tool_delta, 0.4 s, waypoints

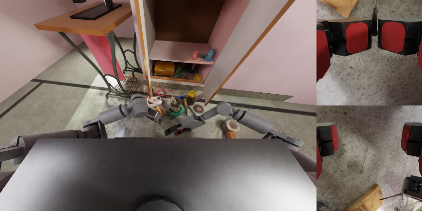R 115 804 214, -65 75 -16, -74 -66 -11, 106. L -39 809 351, 17 97 15, 83 -5 -56, 2. Base. Camera 931, 0 84 54, 100 0 0

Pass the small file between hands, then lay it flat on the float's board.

R500500500 L530479530505508451498 B500500500
